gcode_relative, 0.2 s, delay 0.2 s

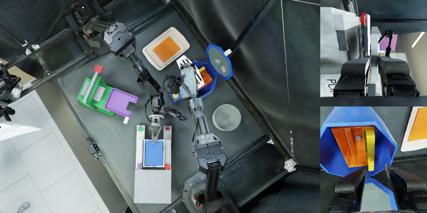R 266 28 153, 34 12 -93, -2 99 12, 35. L -58 -133 133, -56 -83 0, 1 -1 100, 9. Camera -63 -163 1283, 10 12 -99, 83 -56 1

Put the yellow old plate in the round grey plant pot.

T2 G91 G1 X-0.2 Y-0.1 Z-5.4 A0.0 B0.0 C0.0 S0.0
